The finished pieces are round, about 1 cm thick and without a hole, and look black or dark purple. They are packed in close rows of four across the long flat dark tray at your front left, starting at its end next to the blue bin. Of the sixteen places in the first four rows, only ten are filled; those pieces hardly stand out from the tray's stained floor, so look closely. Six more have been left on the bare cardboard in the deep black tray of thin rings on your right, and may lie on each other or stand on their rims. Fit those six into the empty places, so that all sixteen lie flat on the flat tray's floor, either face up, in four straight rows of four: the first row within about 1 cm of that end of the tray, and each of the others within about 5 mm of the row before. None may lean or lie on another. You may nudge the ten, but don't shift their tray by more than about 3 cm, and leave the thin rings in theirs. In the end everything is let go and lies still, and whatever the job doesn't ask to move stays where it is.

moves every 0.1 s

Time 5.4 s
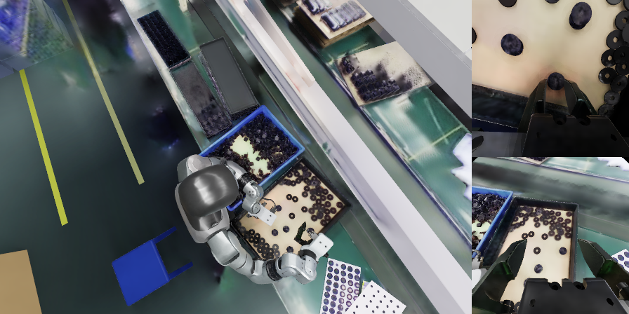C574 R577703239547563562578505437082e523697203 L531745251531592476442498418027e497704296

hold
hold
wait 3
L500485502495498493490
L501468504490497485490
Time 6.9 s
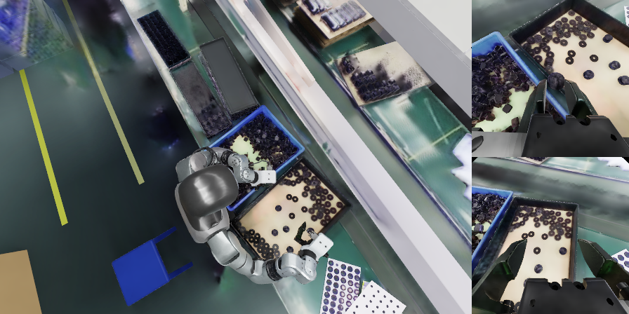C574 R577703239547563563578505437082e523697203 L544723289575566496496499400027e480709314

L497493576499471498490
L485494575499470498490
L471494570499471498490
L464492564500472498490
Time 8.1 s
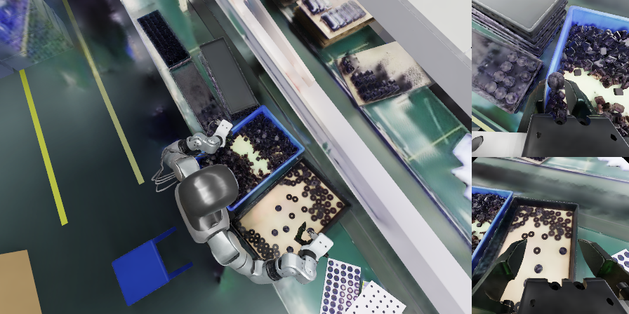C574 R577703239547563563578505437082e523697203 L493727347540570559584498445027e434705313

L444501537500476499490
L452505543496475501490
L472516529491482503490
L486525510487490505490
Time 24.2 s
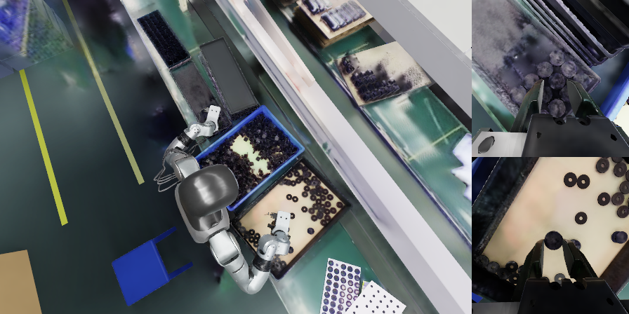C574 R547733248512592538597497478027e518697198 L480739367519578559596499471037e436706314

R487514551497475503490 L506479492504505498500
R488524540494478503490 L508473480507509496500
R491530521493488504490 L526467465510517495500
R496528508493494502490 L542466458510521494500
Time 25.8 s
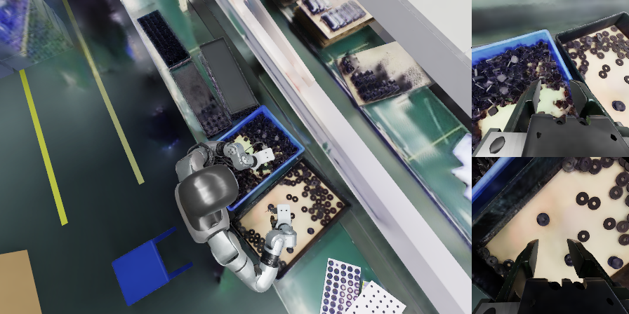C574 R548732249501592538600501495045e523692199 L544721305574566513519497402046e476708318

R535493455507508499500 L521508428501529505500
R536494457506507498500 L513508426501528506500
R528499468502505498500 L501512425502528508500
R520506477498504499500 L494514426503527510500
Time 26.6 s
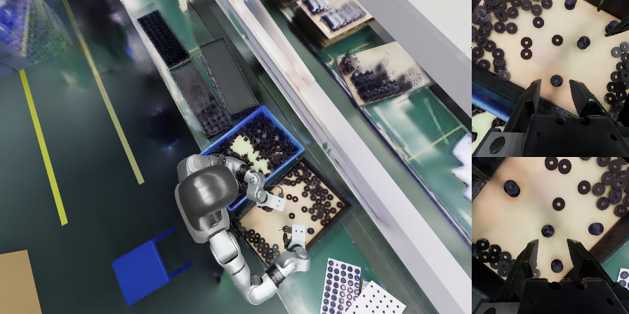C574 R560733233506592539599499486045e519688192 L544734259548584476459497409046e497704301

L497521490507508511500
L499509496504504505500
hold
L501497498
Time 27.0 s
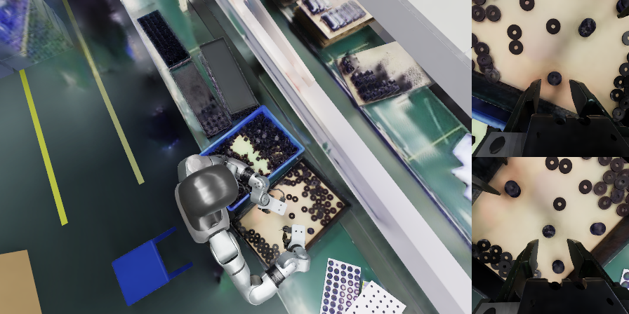C574 R560733233505592540599500486045e519688192 L543739259540589478456498410046e499701299

L502496497
L502496497
L501497498
L500499498
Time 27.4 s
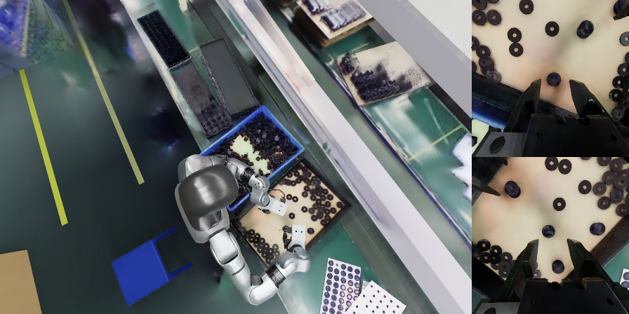C574 R560733233506592540599500485045e519688192 L543738258541589478455499411046e500701298

L500499499
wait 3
L501510500501500504500
L501519501503500508500
L501524503504499507500
L500522503503499504500
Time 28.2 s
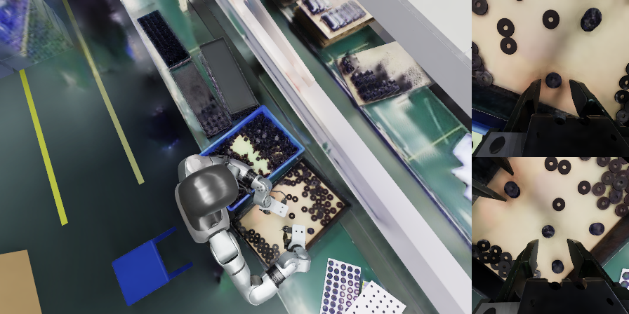C574 R560733233506592540599500485045e519688192 L543743258535592480454498411046e501699297

L501514502
L501507501
L500502500500499501467
L500500500500499500467
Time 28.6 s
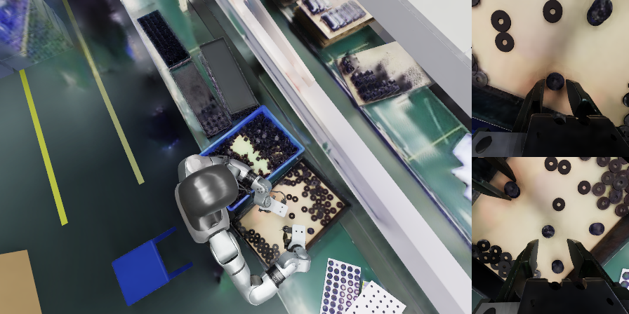C574 R560733233506592540599500485045e519688192 L543745258534592481455498411030e501699296

L500500500500499500479
L500499500500500500486
L500500500499500500486
L500500500500500500487
R496506507500498500500 L500483502497499494490
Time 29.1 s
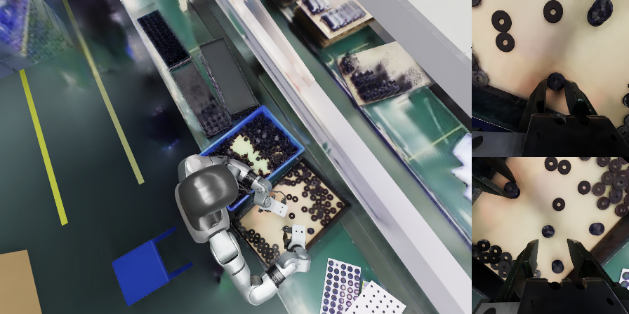C574 R560733233506591540599500485045e519688192 L544745258535592482455499411027e500700297

R492512513500496500500 L501467504494497488490
R492511512500496501500 L500451516490491480490
R495507505499497501500 L503444532489483475490
R498503500 L507452550491478476490
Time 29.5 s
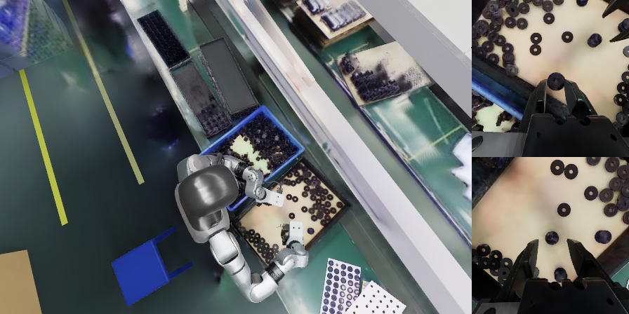C574 R558735236504591541599500489045e519689193 L544731267557580481469499405027e493706304

R498503499 L512464563494475481490
R499503499 L510476571497474486490
R499503499 L505484575499473489490
R499502499 L493489575500471492490
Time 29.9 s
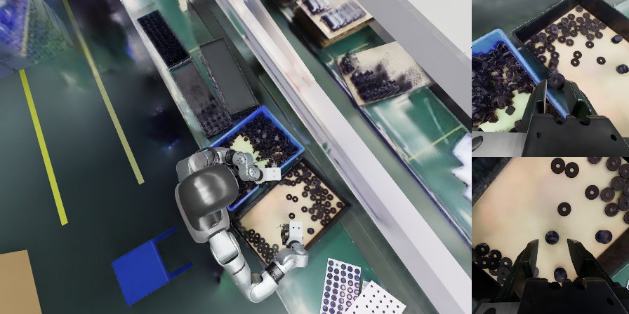C574 R558736236504591540599500489045e519689193 L546724292572570499500498400027e483708313

L484491575500470493490
L472493572501471495490
L466493569501471496490
L458494563500472498490
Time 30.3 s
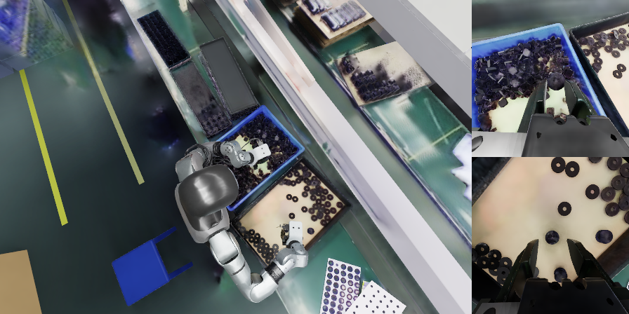C574 R558736236504591540599500489045e519689193 L536723317570567526535499406027e469710319

L454494560499473498490
L448495557500475498490
L446496554500477498490
L442496550500479498490
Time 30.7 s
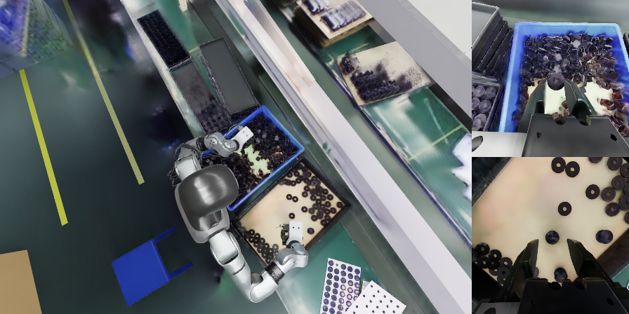C574 R558736236504591540599500489045e519689194 L517724337558568545562498422027e452708319

L440496547501480498490
L437496543501482499490
L435496541502483499490
L432497541503483500490
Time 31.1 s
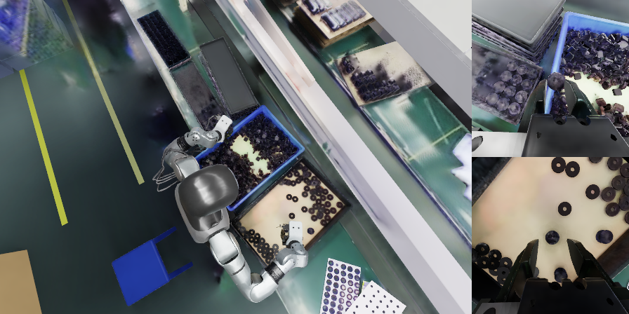C574 R558736236504591540599500489045e519689194 L494726351547569555578496438027e434704313

L431498541502483500490e463481476
L430500542501483501490e470480481
L429502544500482502490
L437507547498480502490
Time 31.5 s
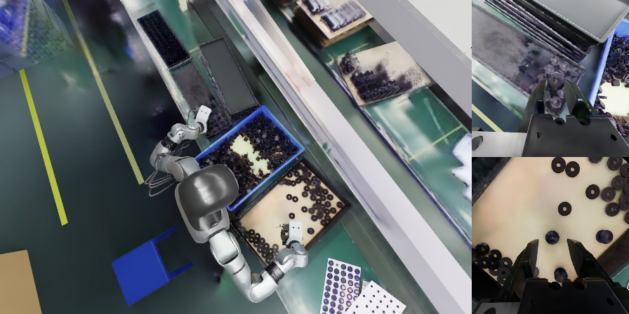C574 R558736236504591540599500489045e519689194 L472727364535570562589496454027e425699307

L442514549495478504490
L462523531492484506490
L477528512490491506490
L488522499492496505490
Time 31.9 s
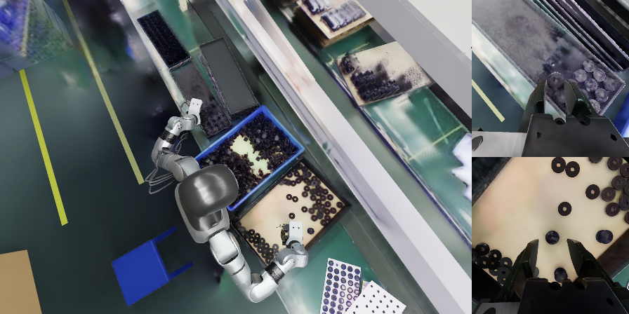C574 R558736236504591540599500489045e519689194 L461734373523576560595495470027e426698311

L491511499496499505490
L493502500499500504490
L494500501500500503490
L494499502
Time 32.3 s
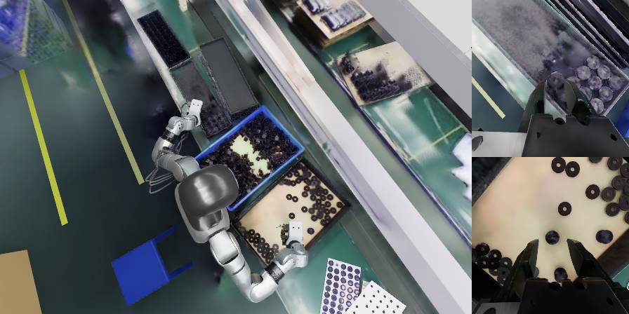C574 R558736236504591540599500489045e519689194 L461736373522578559595495470027e427699311

L494499502
L494500501
L497500501
L498499501
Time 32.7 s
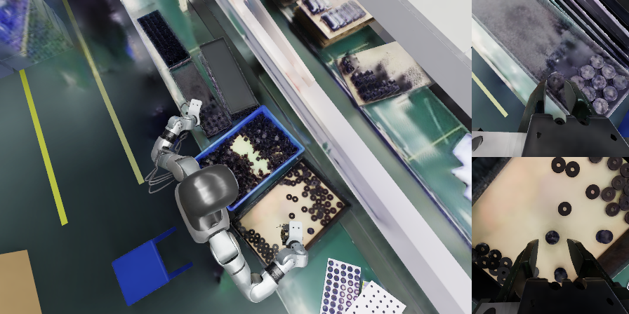C574 R558736236504591540599500489045e519689194 L460736373521578559596497471027e426698311

hold
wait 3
R500512501496500500500 L500505499
R501523502491500501500 L500509497
R502526501491501500500 L499510497
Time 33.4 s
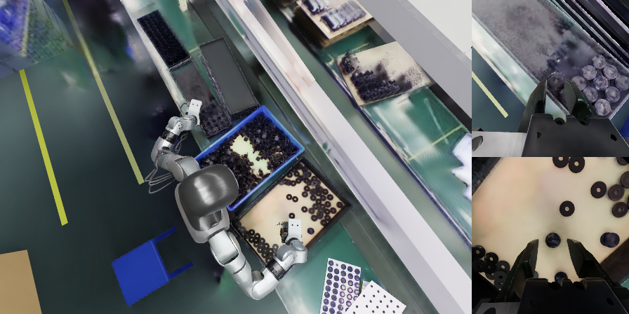C574 R558740238503593536599500490045e520691195 L459737373520578559596497471027e426698311

R500523497493501501500 L500509497
R499514497497501500500 L501506498
R501505499 L501505497
R502500500500500499467 L501504497
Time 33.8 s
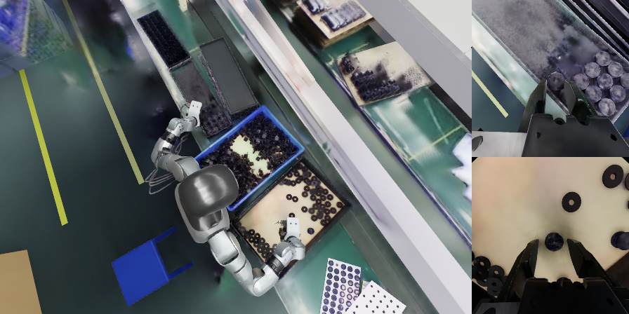C574 R558745237503595532599501489039e521692197 L459739372520578559596498471027e426699310

R501500499500500500467 L502503497
R501500499500499500479 L502503497
R501499500499500500486 L502504498
R501499500499500500486 L502504498
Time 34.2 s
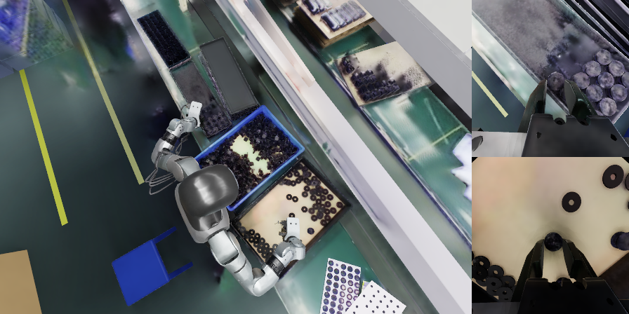C574 R558745237503595532599501489026e521692197 L459740372520578559596498471027e426699309

R501500499499500500486 L502504499
R500500500 L501503499
L501502499
L501502499
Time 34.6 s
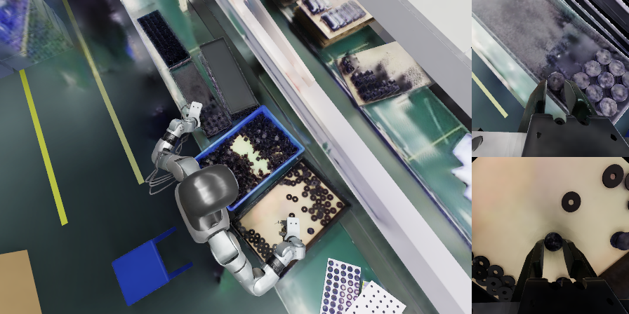C574 R558745237503595532599501489026e521692197 L459740372520578559596498471027e426699309

L501502498
L501502499
hold
hold
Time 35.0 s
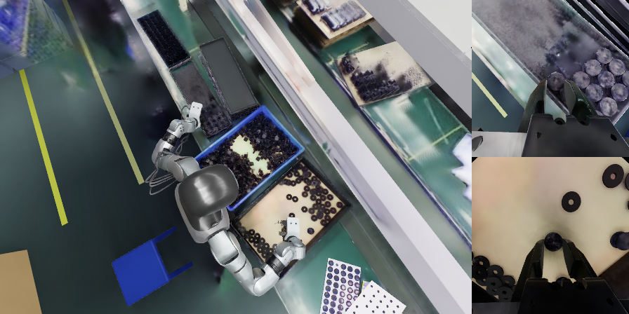C574 R558745237503595532599500489026e521692197 L459741372520578559596497471027e427700309

hold
hold
R499487502502500499490 L500500500500500500514
R498474503504500499490 L500500500500500500510
R488470520506497500490 L500499500500500500507
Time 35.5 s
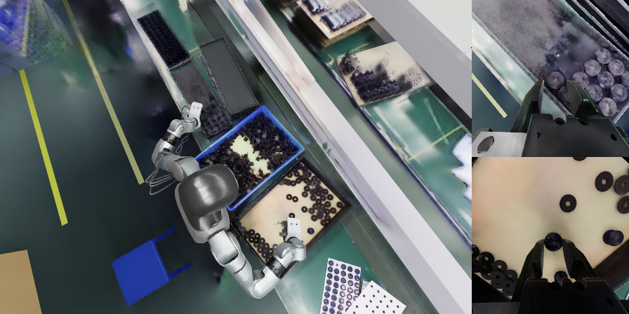C574 R558740237504594532599499490026e521691196 L460740372521578559596497471036e427700309

R478475537507495500490 L500498500
R469486549505494501490 L500494502
R463495553503493502490 L501489504
R466509545499494502490 L510479493504505498500
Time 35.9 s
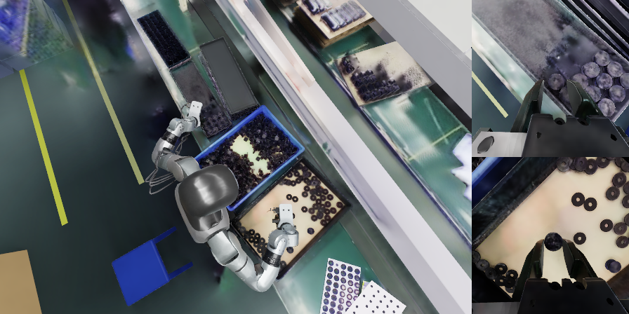C574 R549734254501592539600500498026e524693201 L459738372520578559595498470036e426699309

R472519535496495501490 L517471482507509497500
R483525518493497501490 L537466470510515495500
R491525507493498500490 L553466464510519495500
R497519500495500500490 L565475461507520495500
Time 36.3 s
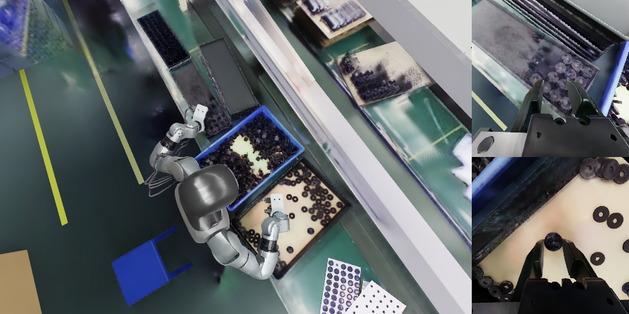C574 R543742260499594533600500501026e527697208 L472728364533570564590498456036e426700307

R498513501 L570483460504519497500
R499506501500499500520 L572491461501519498510
R499503502500499500520 L572495460500519500510
R498499502500499500514 L569499459499518501507
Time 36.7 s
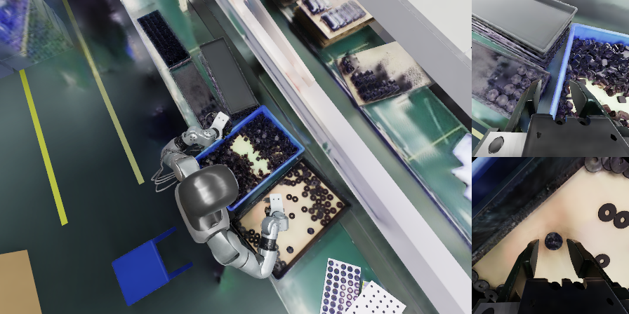C574 R543744260500595532600500501044e526698208 L498722352549565558578497437045e436704315

R499497501 L568502456499519502500
R501483501504501500500 L564504452498521502500
R504469500507503500500 L561506450498522503500
R521468490509515500500 L556506445499524503500
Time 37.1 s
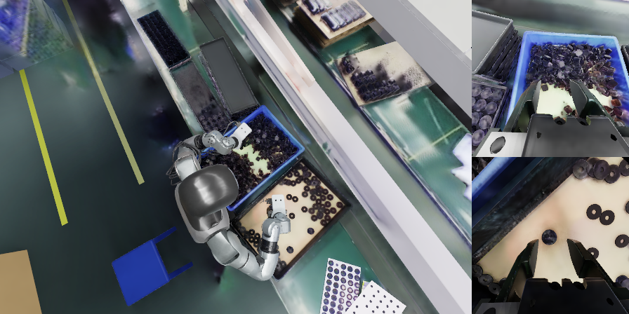C574 R545737259502594535600498497045e527696207 L522720336563564544560496420046e454707321

R535474480508525501500 L554507440499526503500
R550486471507534501500 L548507436500528503500e546500499
R555493467505537500500 L545505436501528503500e545497496
R557498465504539500500 L539506430501530503500
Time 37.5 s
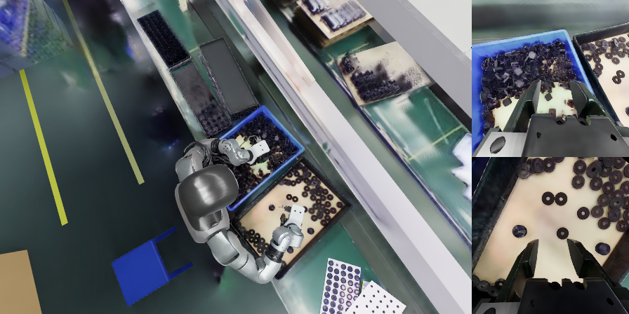C574 R562733250516591537592500460045e527695205 L540721314573565522531496405046e471708321

R557500464504540499500 L535506427501530503500
R557500464503539499500 L523508425502530505500
R554503465502537499500 L516508423502530506500
R540509472499527502500 L503511422502530508500
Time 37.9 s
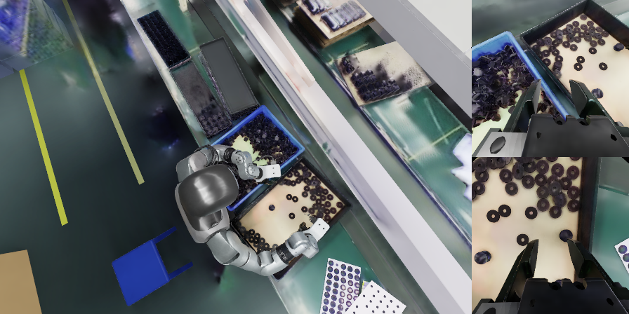C574 R582732239533590529565500424045e530695211 L548723288573568496497498400046e485707314

R526515479497519504500 L494514422503529509500
R512512489497509504500 L489522428504529515500
R504508496498503502500 L487530433506529519500
R501502500 L490534453508523521500e527486469
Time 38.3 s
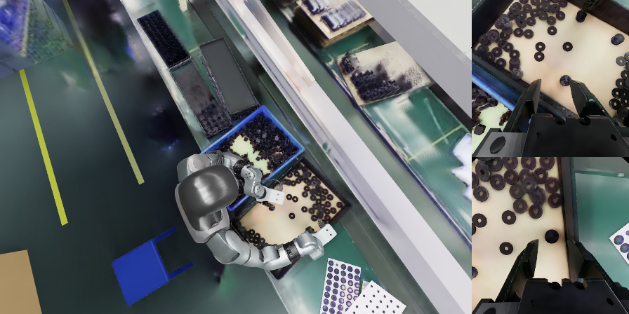C574 R587736234533592522555500416045e533694215 L545731263555580477465498406046e495704305

R501500502 L492534471509517520500e522485473
R500500502 L497520488507509511500
R500500502 L500508498505504504500
R500500502 L500500498
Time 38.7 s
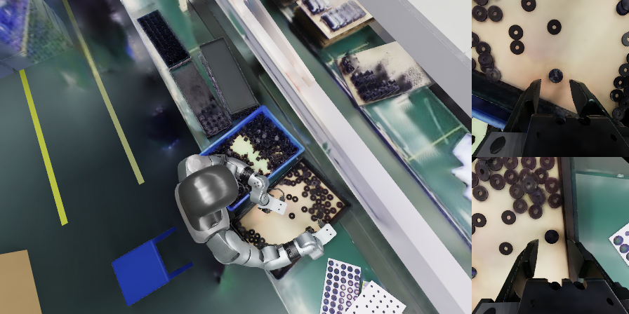C574 R587736234533592522556500417045e533694215 L543738259541589478457498410046e499701299

L501497497
L501496496
L501496496
L501497497
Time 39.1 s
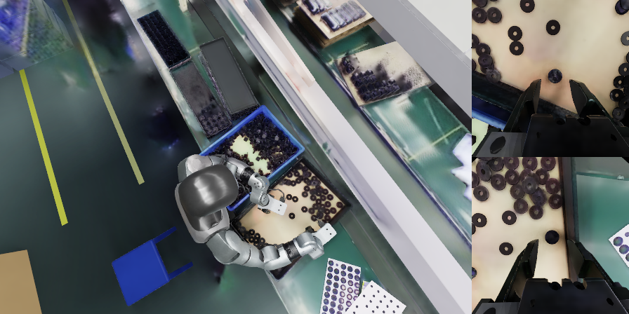C574 R587736235533592522556500417045e533694215 L543738258541589478456499410046e499701299

L501498498
hold
hold
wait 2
L502509498502500504500
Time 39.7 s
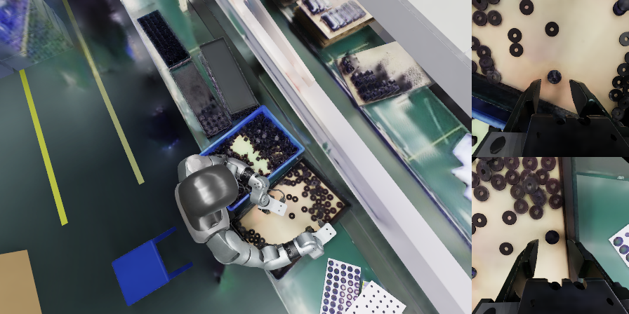C574 R587736235533592522556500417045e533694215 L543738258541589478455499411046e500701298

L505519497504500508500
L505523499504499507500
L503523502502499505500
L501514503
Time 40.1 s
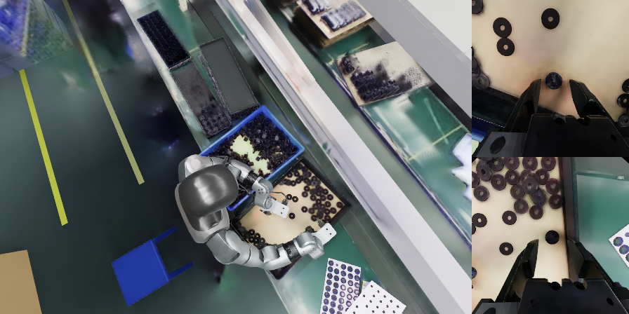C574 R587736235533592522556500417045e533694215 L544745257534592481454498411046e502698296

L501506502
L501501501500499500466
L501500501501499500466
L501499501500499499478
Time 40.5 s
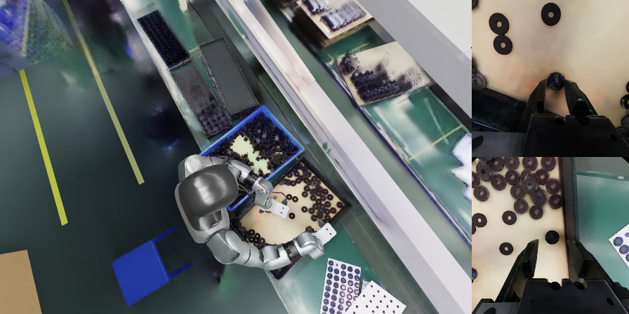C574 R587736235533592522556500417045e533694215 L544745257533592481455498411027e502698296

L501499500500500500486
L501499500500500500486
L501500501500499500486
hold
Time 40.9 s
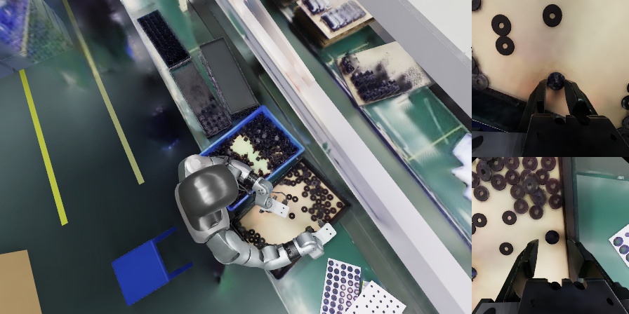C574 R587736235533592522556500417045e533694215 L544745257534592481455498411027e502698296

hold
hold
hold
L500484501497499494490
L501467503494498487490
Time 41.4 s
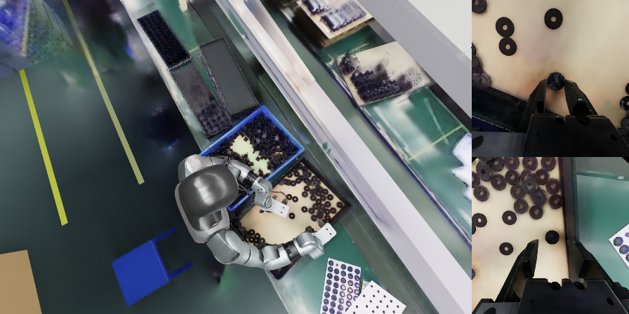C574 R587736235533592522556500417045e533694215 L545743258538591481456499410027e500700297

L500451515490492480490
L502444530490484475490
L505453550492478477490
L509464563494476481490
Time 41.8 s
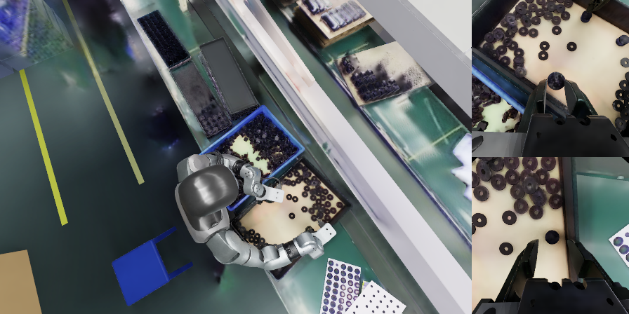C574 R587736235533592522556500417045e533694215 L546728271563576483475499403027e491706306

L507476570497475486490
L504484573498474489490
L494488573499473492490
L485491575501471494490
